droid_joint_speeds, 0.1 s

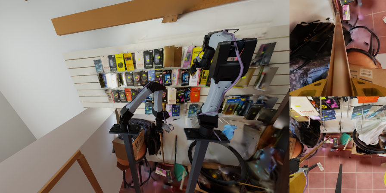R joints -12 77 99 -83 -7 -11, 277 -286 571, 49 2 -87, 2 -100 -1, 82. L joints -53 143 50 16 -11 51, 223 7 55, 28 -6 -96, -94 20 -29, 22. Camera -416 12 672, 91 18 -36, 16 -98 -7

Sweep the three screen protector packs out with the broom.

[0.00, 0.00, 0.00, 0.00, 0.00, 0.00, 0.12, 0.13, 0.06, 0.08, 0.00, 0.02, 0.12, 1.00]
